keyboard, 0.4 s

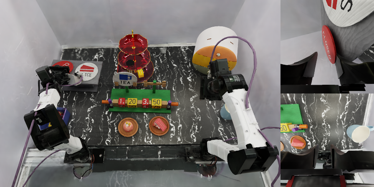R 293 737 412, 5 89 45, 100 0 -9, 36. L -459 769 599, 2 47 88, 3 88 -47, 50. Camera 940, -2 86 51, 100 2 0

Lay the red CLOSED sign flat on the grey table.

L> d1 f4 s24
